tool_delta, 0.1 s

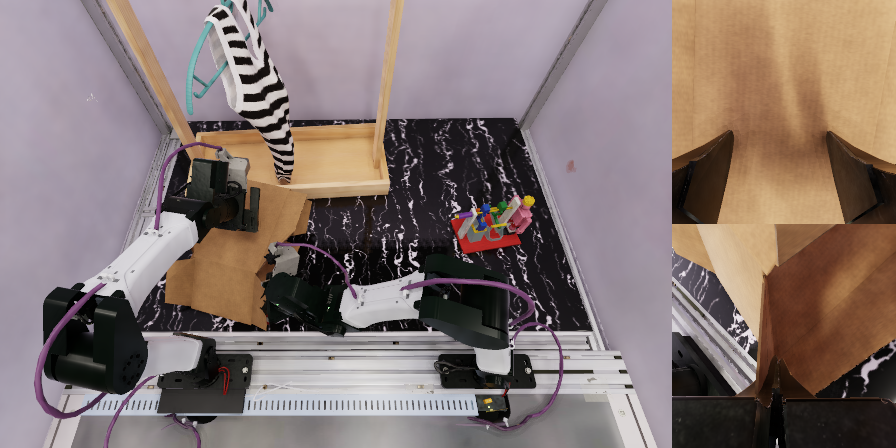R -187 788 255, -73 53 42, 68 55 48, 3. L -242 730 446, 11 78 62, 98 0 -17, 77. Camera 853, -1 86 51, 100 2 0

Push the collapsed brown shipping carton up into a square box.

R508514479495513476497 L511507482500500502501
